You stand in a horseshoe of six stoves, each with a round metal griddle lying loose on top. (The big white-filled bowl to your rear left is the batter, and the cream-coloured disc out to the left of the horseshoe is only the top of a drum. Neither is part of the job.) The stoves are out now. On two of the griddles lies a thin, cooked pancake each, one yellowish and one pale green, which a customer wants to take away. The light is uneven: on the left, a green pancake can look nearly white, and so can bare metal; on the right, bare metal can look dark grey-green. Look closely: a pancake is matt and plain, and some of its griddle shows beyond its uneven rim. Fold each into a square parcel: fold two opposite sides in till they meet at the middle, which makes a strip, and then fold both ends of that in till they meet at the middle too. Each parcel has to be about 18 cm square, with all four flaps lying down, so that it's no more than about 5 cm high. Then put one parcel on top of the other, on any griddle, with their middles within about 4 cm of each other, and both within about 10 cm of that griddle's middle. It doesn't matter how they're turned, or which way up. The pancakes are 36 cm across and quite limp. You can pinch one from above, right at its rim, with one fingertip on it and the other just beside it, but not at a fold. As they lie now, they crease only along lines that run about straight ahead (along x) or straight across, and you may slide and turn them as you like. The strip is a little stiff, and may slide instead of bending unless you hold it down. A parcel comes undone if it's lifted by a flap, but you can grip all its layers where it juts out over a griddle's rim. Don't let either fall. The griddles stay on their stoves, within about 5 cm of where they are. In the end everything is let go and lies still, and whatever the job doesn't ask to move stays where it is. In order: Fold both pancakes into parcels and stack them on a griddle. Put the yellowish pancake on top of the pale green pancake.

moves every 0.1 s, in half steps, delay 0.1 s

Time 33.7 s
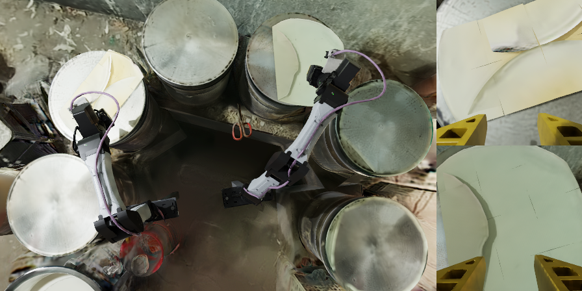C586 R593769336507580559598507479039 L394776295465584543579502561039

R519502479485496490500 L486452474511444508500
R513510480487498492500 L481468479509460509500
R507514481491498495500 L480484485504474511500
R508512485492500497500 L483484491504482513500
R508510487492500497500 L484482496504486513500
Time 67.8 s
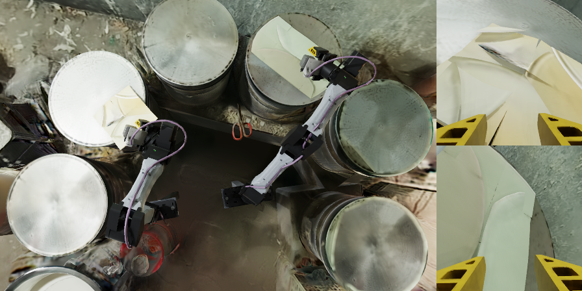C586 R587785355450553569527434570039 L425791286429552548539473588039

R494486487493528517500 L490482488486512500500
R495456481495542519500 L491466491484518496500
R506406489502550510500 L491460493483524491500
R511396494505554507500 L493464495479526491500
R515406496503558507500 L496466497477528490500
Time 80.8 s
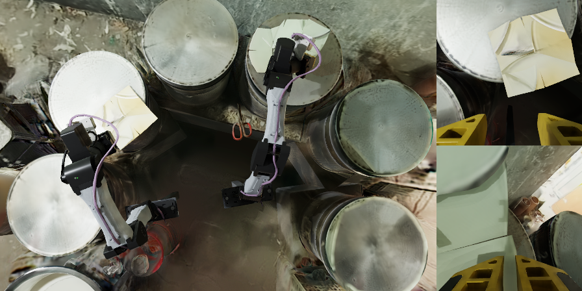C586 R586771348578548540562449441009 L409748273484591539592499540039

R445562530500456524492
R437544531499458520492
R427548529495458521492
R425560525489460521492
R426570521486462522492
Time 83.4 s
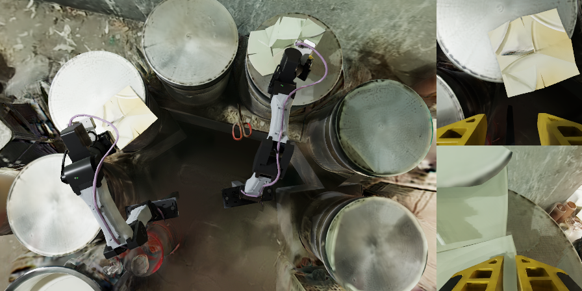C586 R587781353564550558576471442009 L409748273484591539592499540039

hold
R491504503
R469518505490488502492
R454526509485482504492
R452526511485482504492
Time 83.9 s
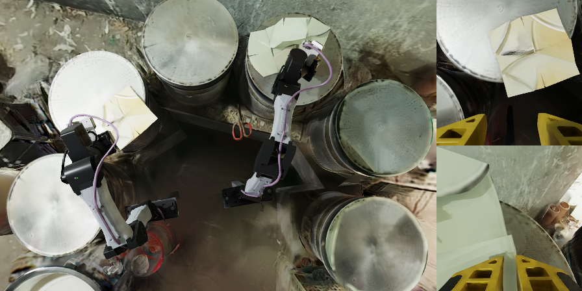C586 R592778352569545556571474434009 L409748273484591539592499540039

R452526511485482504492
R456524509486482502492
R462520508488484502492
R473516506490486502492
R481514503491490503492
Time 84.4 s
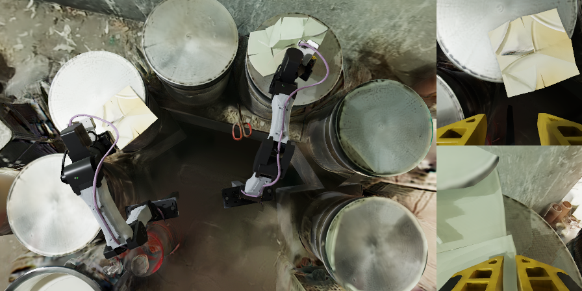C586 R589779353567547557573472437009 L409748273484591539592499540039

R490510502494492501492
R492508501496494501492
R494508501496494499492
R494506501
R494506501
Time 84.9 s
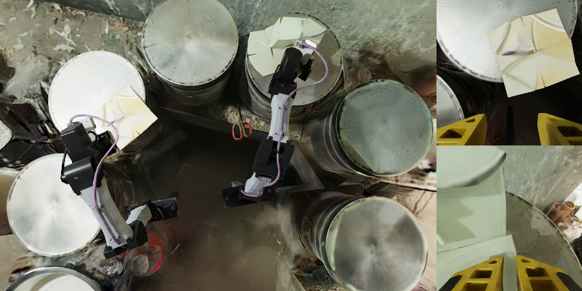C586 R587780353565549558575472440009 L409748273484591539592499540039

R511496494495496509492
R529484484493496517492
R548478477492496525492
R557478470492496529492
R554492466493496529492
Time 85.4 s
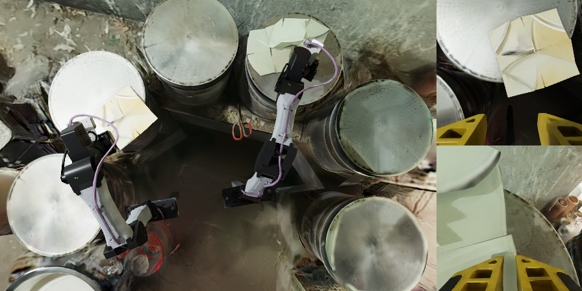C586 R592779351560556556578474442009 L409748273484591539592499540039

R554502466498498528492
R563506461500502526492
R571508456500506524492
R571514456499508520492
R563500471507508517492
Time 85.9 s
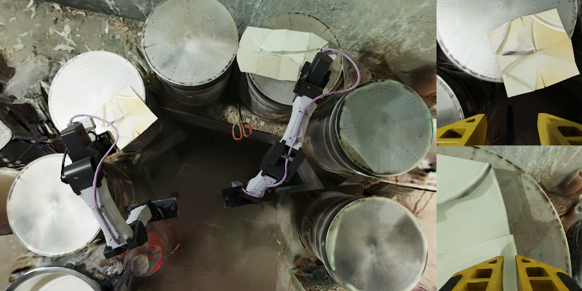C586 R599788342544575550584485449009 L409748273484591539592499540039

R565472488521508509492
R567456500530508503492
R561444511533508495492
R561450513532510491492
R562452518530512486492
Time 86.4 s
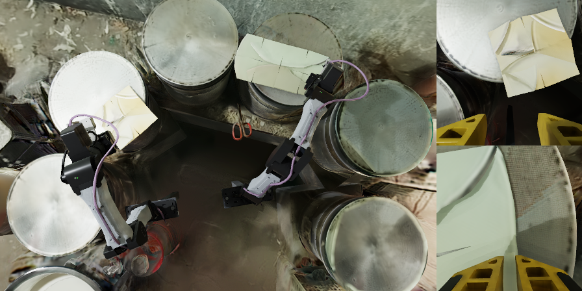C586 R603798335530585544587495451009 L409748273484591539592499540039

R565460514528514486492
R563460512526514486492
R562466507524516488492
R562472503520518487492
R563476499518518487492
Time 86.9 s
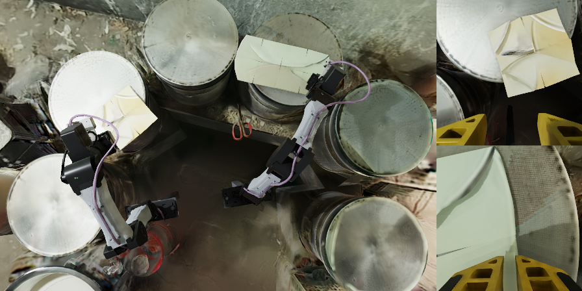C586 R604799336528583549588498452009 L409748273484591539592499540039

R563482498518518487492
R561486495516518486492
R562490493514520486492
R562490493512520486492
R560490493512520488492
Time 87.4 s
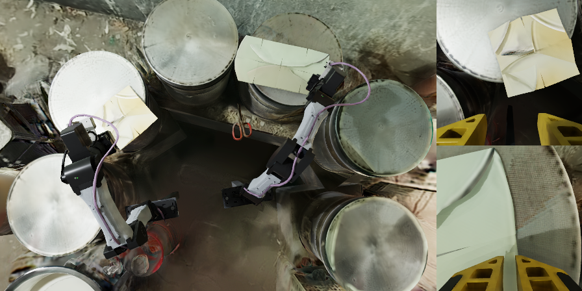C586 R604799336528581552589500454009 L409748273484591539592499540039

R560488491510522489492
R558488489510522489492
R558488489508522489492
R558488489508522489492
R558488489508522489492
R558488489508522489492
R558488489508522489492
R558488489508522489492
R558488489508522489492
R556488488508520489492
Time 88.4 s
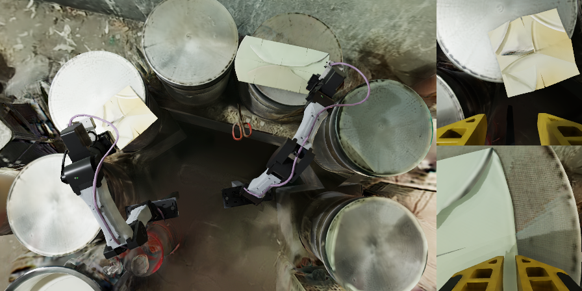C586 R604799337528580553589499454009 L409748273484591539592499540039

R556488488508520489492
R556488488508520489492
R556488488508522489492
R554488488508522489492
R554488488506522489492
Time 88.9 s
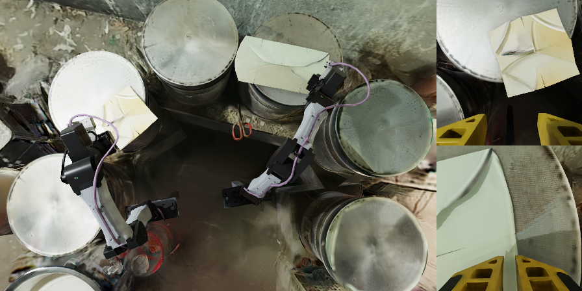C586 R605800337528580553589500454009 L409748273484591539592499540039

R554488488505522491492
R555488486505522491492
R555488486505522491492
R554488488505520491492
R552488488505520491492
R548488487503520490492
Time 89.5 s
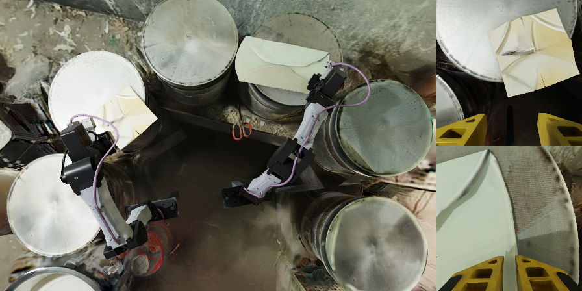C586 R605799337529579554588500453009 L409748273484591539592499540039

R549488485503520490492
R548488487503520490492
R548488487503518490492
R547488487503518490492
R547488487503518490492
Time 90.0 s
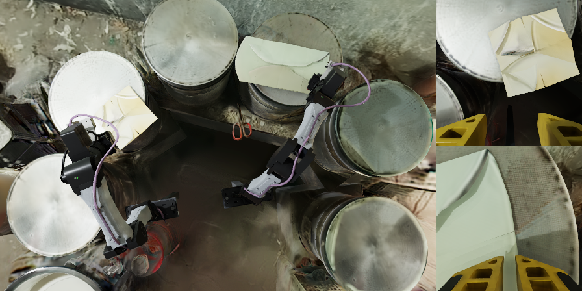C586 R605799337529579554588501452009 L409748273484591539592499540039

R547488487503518490492
R547488487504516488492
R547488487504516488492
R547488487504516488492
R547488487503516490492
R547488487504516488492
R547488487502516488492
R500500500500500500492
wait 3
R516488498502498484492
R531476499505496470492
R541466498505496456492
R553456498502496446492
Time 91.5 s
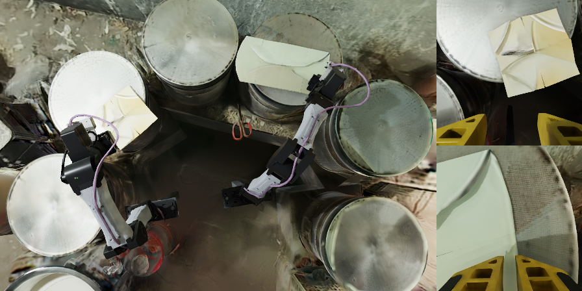C586 R605800337530578556589498455009 L409748273484591539592499540039

R561448497499500437492
R570442494497502429492
R576436493493506424492
R568432490491508426492
R558424491493508426492
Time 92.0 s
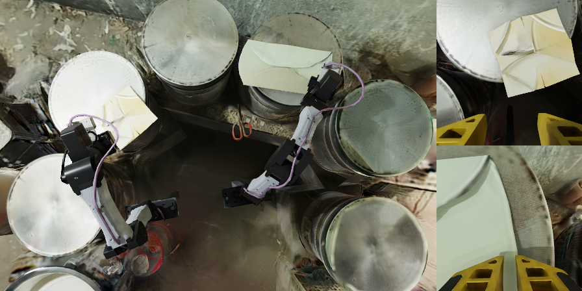C586 R610798337547569555587473460009 L409748273484591539592499540039

R545416495495506428492
R533404497497506429492
R525394498497508429492
R519384497497508427492
R512376498499508427492
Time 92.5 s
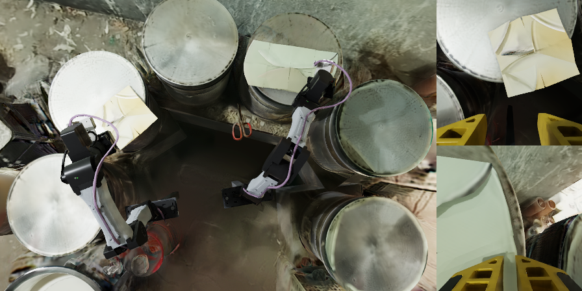C586 R612795337567555550574443465009 L409748273484591539592499540039

R512384498505506442492
R514392498510506459492
R514398500514506472492
R510400503519504479492
R507402507521502481492
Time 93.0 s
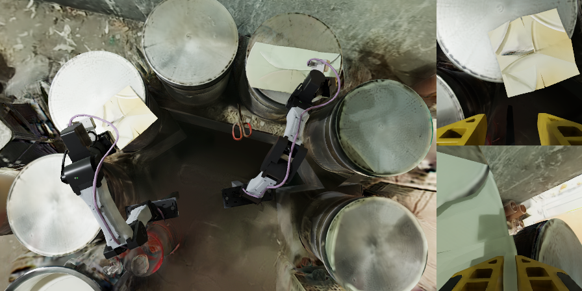C586 R613793335578544545560425471009 L409748273484591539592499540039

R504404511523500483492
R504404513524500486492
R502412514526498488492
R502430516522498491492
R500458514515498494492
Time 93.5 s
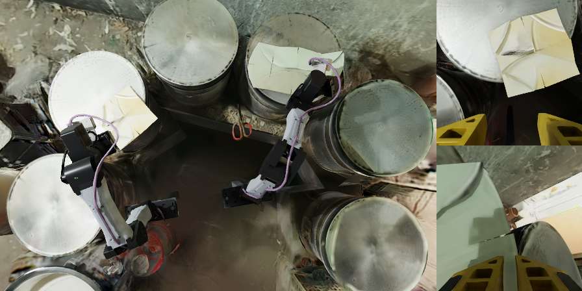C586 R614785335580538546555423467009 L409748273484591539592499540039

R500482512509498497492
R498494510
R499496508
R497500508
R497502506
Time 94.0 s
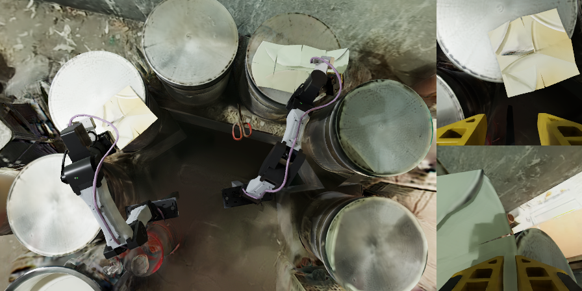C586 R615780336581533548553424463009 L409748273484591539592499540039

R497506504
R500508502
R500508502
R500508502
R498508502
R500508502
R500508502
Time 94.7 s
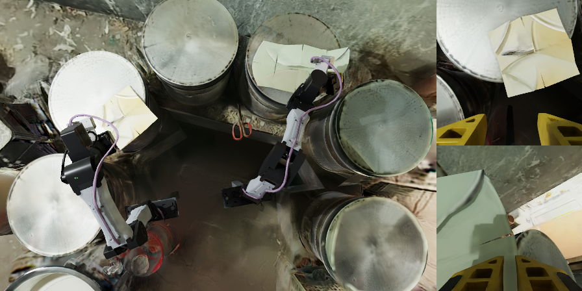C586 R614780336581533548553424463009 L409748273484591539592499540039

R500506500
R491498503496500485492
R485490504494498471492
R478486501493498456492
R474490496489498450492
R477486494488500446492
R478478497491502442492
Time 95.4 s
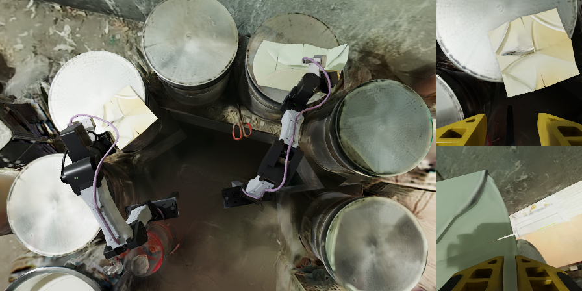C586 R611778338584519551540415466009 L409748273484591539592499540039

R476476496492504444492
R477478494494504448492
R477480492493504456492
R485486490495504469492
R485490490494504473492
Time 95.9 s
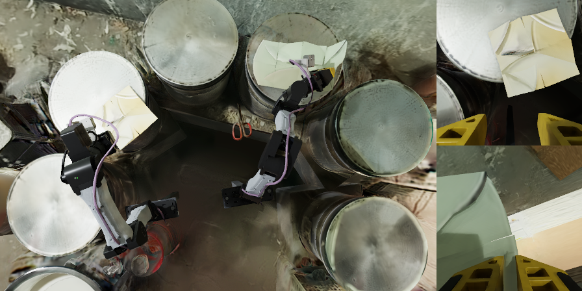C586 R607774339585495552514406469009 L409748273484591539592499540039

R485496490494504475492
R481506491490504474492
R477510492490502474492
R483510493491502480492
R489510492492502487492
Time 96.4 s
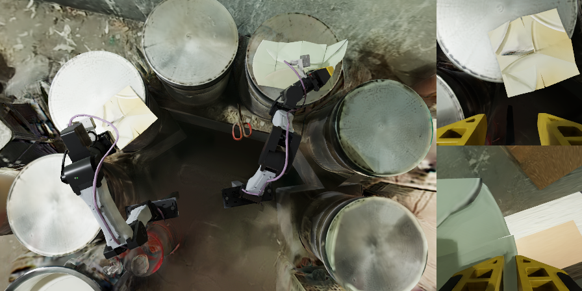C586 R604771339584483552499405470009 L409748273484591539592499540039

R493512491493502493492
R495516493492502497492
R495522495492502499492
R495524495492502501492
R494522497492502501492
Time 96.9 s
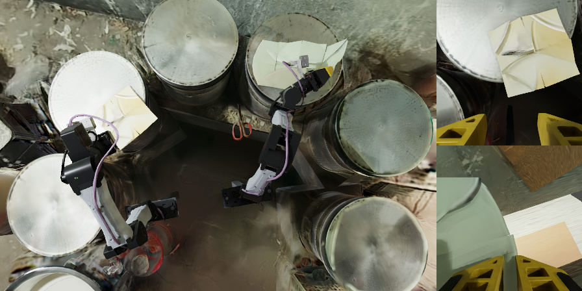C586 R604770339583479551494405470009 L409748273484591539592499540039

R496516497494502501492
R500508498
R502504498
hold
hold
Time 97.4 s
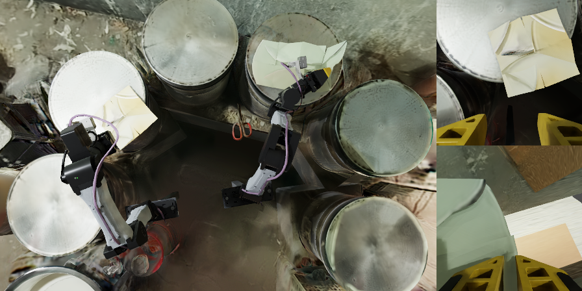C586 R603772338583480552494404473009 L409748273484591539592499540039

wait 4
R483502504502504514492
R467504505504510527492
R467500505504510527492
R471484504509502534492
R482474499514496539492
R484474502515488547492
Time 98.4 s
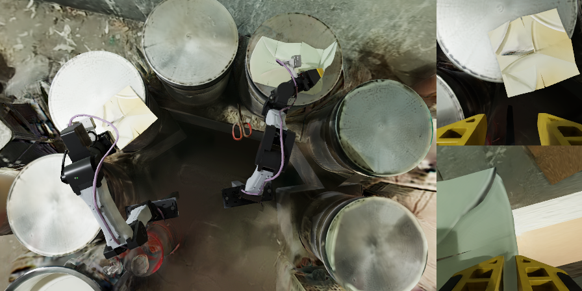C586 R598778339587493549505403477009 L409748273484591539592499540039

R481482505515482549492
R482490509510484538492
R482500511508480538492
R482504513508478540492
R484492512511480534492
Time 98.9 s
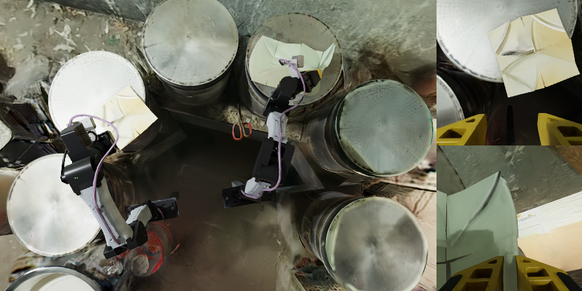C586 R596779339583513554531409474009 L409748273484591539592499540039

R484482510515478537492
R482484511514476541492
R482486511511478536492
R484482512510484526492
R486480510508488515492
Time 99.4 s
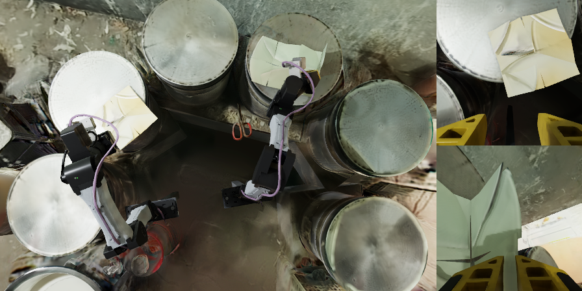C586 R594781339574527562551418475009 L409748273484591539592499540039

R491478507507492509492
R493474505507494505492
R495472505507494505492
R495472503505494505492
R497472504506496503492
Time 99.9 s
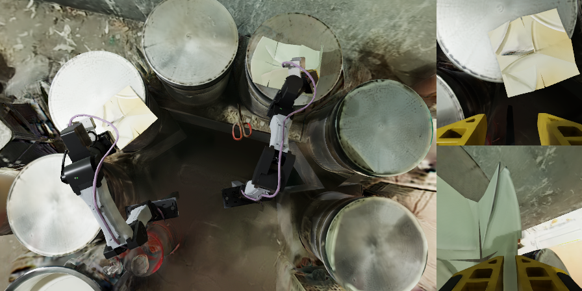C586 R592782340571530564556421476009 L409748273484591539592499540039

R500476502506498501492
R502480500
R502488500
R502490500
R502492502
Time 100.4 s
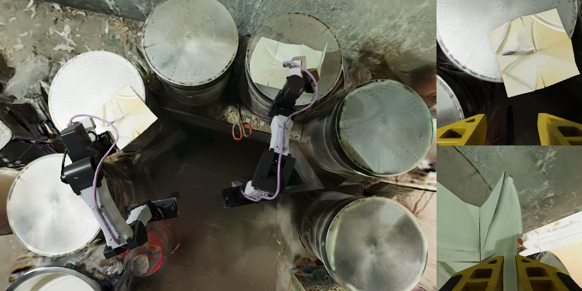C586 R592780340569530566557422475009 L409748273484591539592499540039

R502492502
R502494502
R500496500
hold
R500496500
R500496500
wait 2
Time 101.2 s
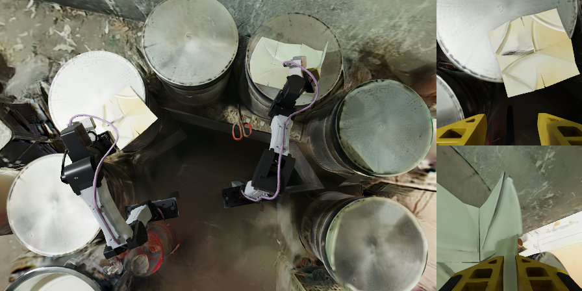C586 R592779340569529566557422475009 L409748273484591539592499540039

hold
hold
hold
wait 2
R494510501498494514492
R488520502496486528492
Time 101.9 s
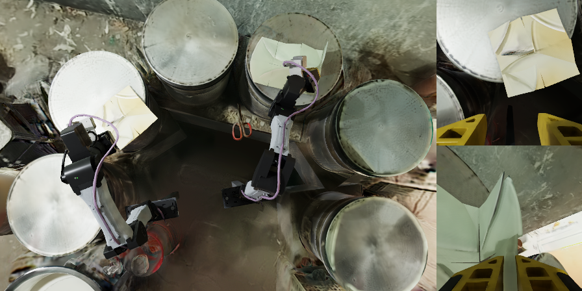C586 R592779340569529566557422474009 L409748273484591539592499540039

R483528504492480539492
R479534503491476545492
R473542504488474551492
R465550503486472552492
R463554502483472556492
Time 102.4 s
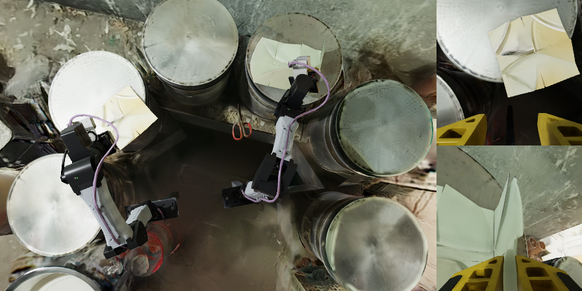C586 R591780341555542572574435481009 L409748273484591539592499540039

R461558502483474556492
R464560500480476554492
R464566499478480549492
R468574497477482545492
R472572496478486535492
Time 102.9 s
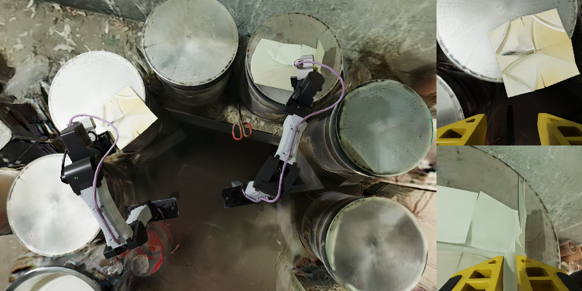C586 R588781342533556576589456494009 L409748273484591539592499540039

R477570494479488531492
R479564495479490531492
R483564495479490533492
R485564494479490533492
R485558492482492528492
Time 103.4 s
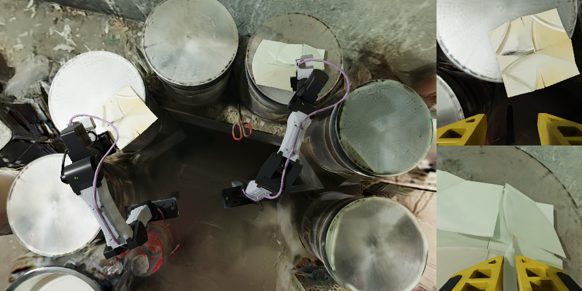C586 R585786342519564575595469502009 L409748273484591539592499540039

R485552490483494520492
R487546490486496514492
R491542493486498512492
R493542493488498510492
R493540493488498510492
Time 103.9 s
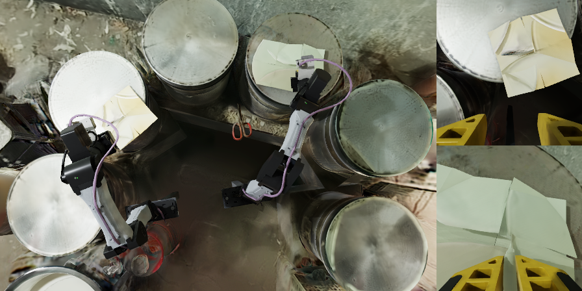C586 R584788342514567573597475505009 L409748273484591539592499540039

R495538493489498508492
R497526495491500507492
R498512498
hold
hold
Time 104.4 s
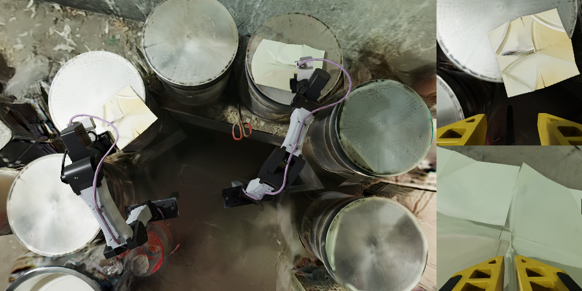C586 R583793341511571570598479506009 L409748273484591539592499540039

hold
R498498500500498500532
R500498500500498500532
R500498500502500500524
R502496502
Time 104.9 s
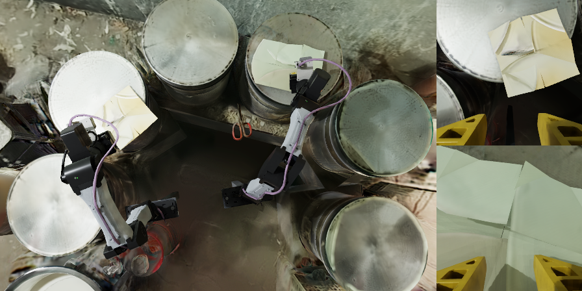C586 R583793341510572569598480507039 L409748273484591539592499540039

R504496503
R504496503
R504496503
R485456492497504504500
R468416483490508511500
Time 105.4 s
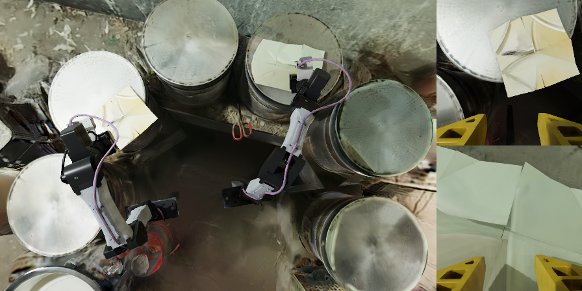C586 R583793341510571569598481507039 L409748273484591539592499540039

R440388469483512518500
R416372453479516521500
R395388433472520526500
R391410419463524531500
R426458428466520525500
